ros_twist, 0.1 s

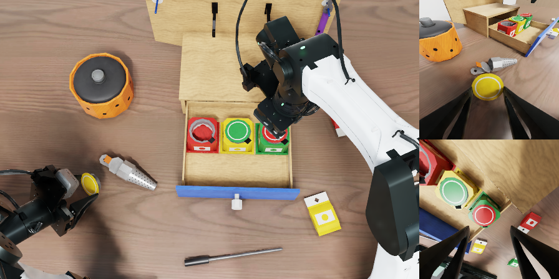R 354 -92 116, 6 1 -100, 66 -75 3, 66. L 230 302 50, 60 -62 -50, -72 -70 0, 51. Camera 11 34 915, 35 2 -94, 1 -100 -2

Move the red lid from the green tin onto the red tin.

right_twist: {linear: {x: -0.008, y: -0.006, z: 0.000}, angular: {x: -0.05, y: 0.03, z: -0.02}}
right_gripper: {position: 0.066}
left_twist: {linear: {x: 0.000, y: 0.000, z: 0.000}, angular: {x: 0.00, y: 0.00, z: 0.00}}
left_gripper: {position: 0.047}
